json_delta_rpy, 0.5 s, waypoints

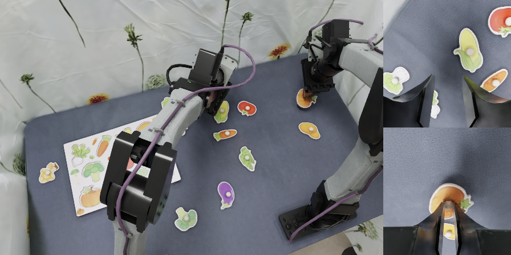R 341 -387 49, 30 -8 -95, -25 -97 0, 13. L 390 -77 77, 42 -43 -80, -77 -63 -6, 39. Camera -13 106 822, 41 -13 -90, -31 -95 0

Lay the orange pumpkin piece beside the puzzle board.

{"right": {"position": {"x": -46.9, "y": 151.2, "z": 30.4}, "rotation": {"roll": -0.2, "pitch": -2.3, "yaw": 50.0}, "grip": 0.00}, "left": {"position": {"x": -8.9, "y": 175.2, "z": 22.1}, "rotation": {"roll": -3.6, "pitch": -3.5, "yaw": 25.5}}}
